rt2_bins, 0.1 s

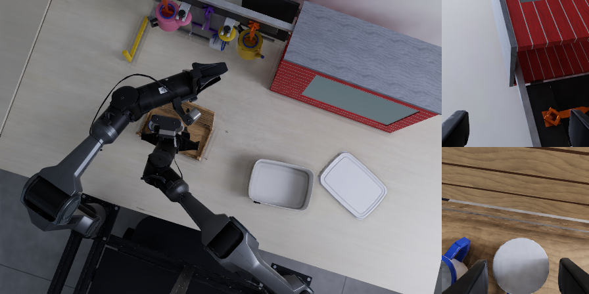R 321 162 55, 60 9 -80, 14 -99 0, 51. L 446 71 322, 67 -72 -17, -3 20 -98, 74. Camera 180 -35 1232, 12 4 -99, 34 -94 0

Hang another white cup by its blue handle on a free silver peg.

0 128 128 128 128 128 128 125 128 128 128 128 128 128 66
